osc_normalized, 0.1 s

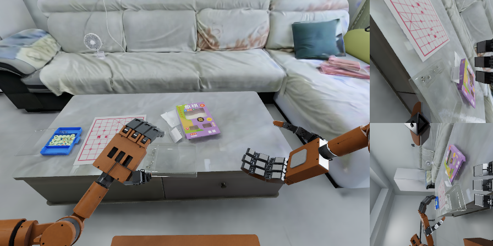R 540 -312 206, 58 68 45, 43 -72 54, 114, tips -128 -30 147, -226 -162 112, -204 -195 108, -176 -221 95. L 502 155 97, 25 2 -97, 92 30 24, 121, tips -130 38 143, -217 178 106, -192 209 104, -163 234 92. Base. Camera 88 2 681, 74 0 -67, -1 -100 0

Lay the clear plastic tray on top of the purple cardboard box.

[0.000, 0.000, 0.000, 0.000, 0.000, 0.000, -1.00, 0.000, 0.000, 0.000, 0.000, 0.000, 0.000, 0.000, 0.000, 0.000, 0.000, 0.000, 0.000, 0.000, 0.000, 0.000, 0.000, 0.000, 0.000, -1.00, 0.000, 0.000, 0.000, 0.000, 0.000, 0.000, 0.000, 0.000, 0.000, 0.000, 0.000, 0.000, 0.031, -0.004, 0.000]
